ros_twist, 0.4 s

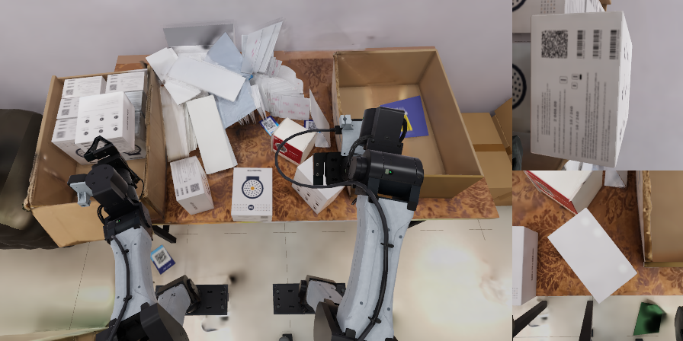R 272 -212 314, 45 1 -89, 1 -100 0, 98. L 348 355 252, 84 49 -24, 23 9 97, 98. Camera 15 -30 881, 41 1 -91, -1 -100 -1

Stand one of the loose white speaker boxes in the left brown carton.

right_twist: {linear: {x: 0.000, y: 0.000, z: 0.000}, angular: {x: 0.00, y: 0.00, z: 0.00}}
right_gripper: {position: 0.098}
left_twist: {linear: {x: 0.076, y: 0.048, z: -0.092}, angular: {x: 0.05, y: -0.07, z: 0.01}}
left_gripper: {position: 0.098}
